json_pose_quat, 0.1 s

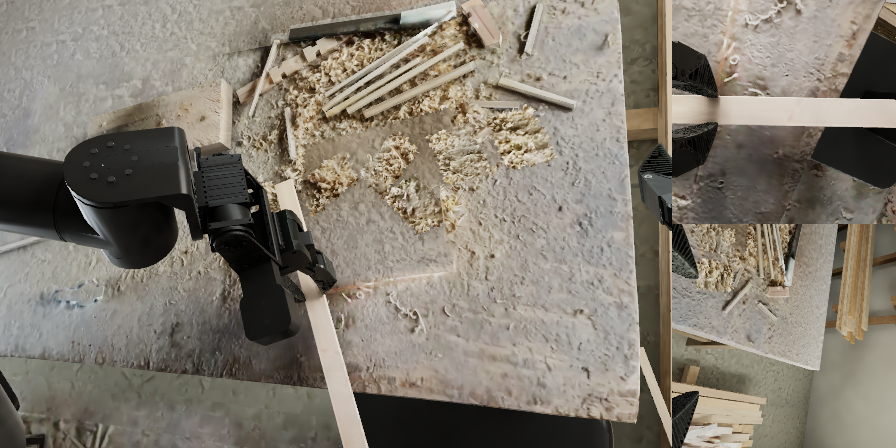R 374 -321 217, 77 26 -59, 31 -95 -2, 95. L 243 114 44, -19 7 -98, -40 91 14, 25. Camera 140 -213 715, 26 40 -88, 11 -92 -38
{"right": {"position": [0.374, -0.321, 0.217], "rotation": [0.080, -0.881, -0.134, -0.448], "gripper": 0.095}, "left": {"position": [0.243, 0.114, 0.044], "rotation": [0.085, 0.210, -0.973, -0.052], "gripper": 0.025}}

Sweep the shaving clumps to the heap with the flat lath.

{"left": {"position": [0.237, 0.151, 0.044], "rotation": [0.083, 0.177, -0.979, -0.059], "gripper": 0.000}}
